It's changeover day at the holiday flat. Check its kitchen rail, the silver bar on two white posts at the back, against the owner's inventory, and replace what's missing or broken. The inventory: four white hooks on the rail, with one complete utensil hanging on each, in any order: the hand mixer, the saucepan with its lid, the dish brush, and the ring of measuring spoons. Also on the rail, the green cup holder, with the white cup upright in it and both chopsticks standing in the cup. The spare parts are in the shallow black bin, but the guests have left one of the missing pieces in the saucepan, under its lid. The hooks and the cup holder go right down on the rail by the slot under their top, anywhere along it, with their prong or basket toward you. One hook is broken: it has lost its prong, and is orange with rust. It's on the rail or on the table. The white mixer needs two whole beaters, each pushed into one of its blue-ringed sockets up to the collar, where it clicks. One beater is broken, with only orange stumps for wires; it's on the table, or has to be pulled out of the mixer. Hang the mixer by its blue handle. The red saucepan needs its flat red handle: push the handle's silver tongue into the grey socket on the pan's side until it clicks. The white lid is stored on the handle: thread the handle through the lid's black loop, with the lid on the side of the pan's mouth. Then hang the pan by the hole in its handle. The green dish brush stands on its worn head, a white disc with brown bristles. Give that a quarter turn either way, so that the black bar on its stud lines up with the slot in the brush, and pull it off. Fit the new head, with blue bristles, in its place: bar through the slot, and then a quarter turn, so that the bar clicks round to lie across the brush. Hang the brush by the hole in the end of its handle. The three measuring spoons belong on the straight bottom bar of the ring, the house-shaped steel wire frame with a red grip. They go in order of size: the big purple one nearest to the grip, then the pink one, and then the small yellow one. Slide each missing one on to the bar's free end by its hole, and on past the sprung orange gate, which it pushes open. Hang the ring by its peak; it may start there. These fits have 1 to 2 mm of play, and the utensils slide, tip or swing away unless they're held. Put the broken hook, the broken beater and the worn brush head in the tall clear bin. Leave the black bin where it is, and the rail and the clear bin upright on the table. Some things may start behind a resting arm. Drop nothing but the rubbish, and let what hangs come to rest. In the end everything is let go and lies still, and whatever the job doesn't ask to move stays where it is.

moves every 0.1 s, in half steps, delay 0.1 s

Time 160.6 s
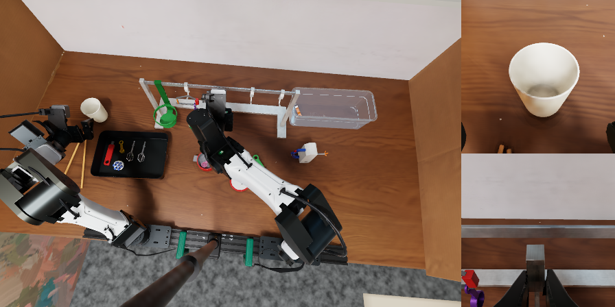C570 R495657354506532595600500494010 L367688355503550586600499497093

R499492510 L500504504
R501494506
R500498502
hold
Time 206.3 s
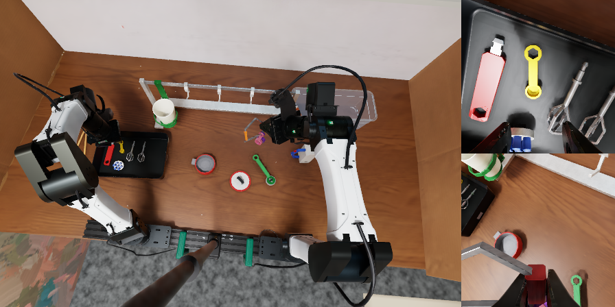C570 R527654330440570539577537552012 L398700335500600500595500530034

L500504496
hold
hold
hold
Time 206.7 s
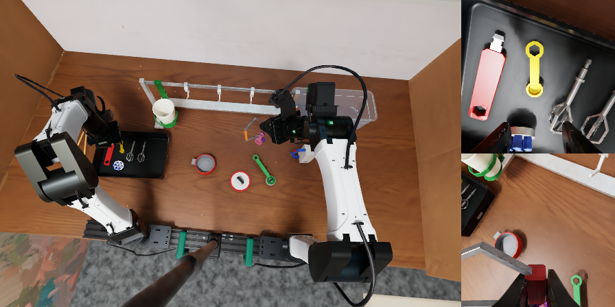C570 R527654330440570539577537552012 L398700335500600499595500530034

hold
L500520496
L497540490500502502500
L499556486
L501562488
L501552492
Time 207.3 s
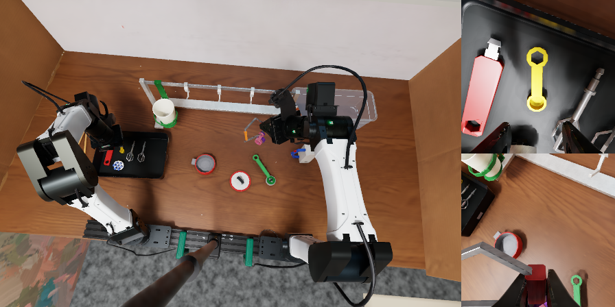C570 R527654330440570539577537552012 L397709334499600500595501531034

L501540492
L500528496
L500524498
L500514498
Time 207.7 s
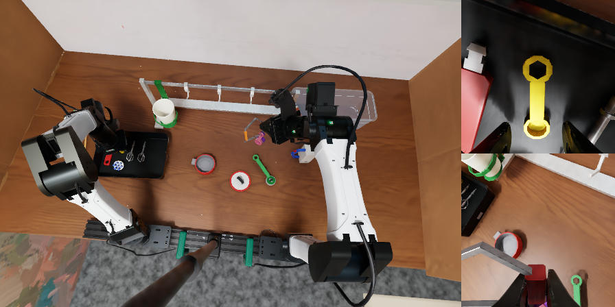C570 R527654330440570539577537552012 L397715333499600500595501531034

L500506498
L500504498
L500504498
L500504498
L500504498
L500504498
